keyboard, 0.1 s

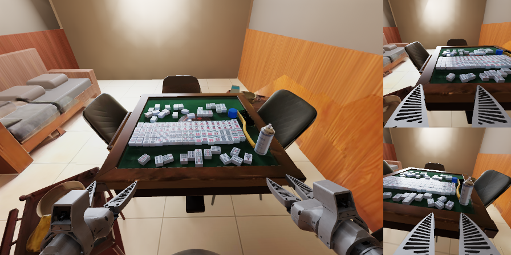R 290 441 308, -8 41 91, 99 -9 13, 57. L -244 442 292, -3 37 93, 100 2 2, 119. Base. Camera 583, 0 59 81, 100 0 0

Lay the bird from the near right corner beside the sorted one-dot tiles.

R> f2 w6 k1 q3 l2 L> x1
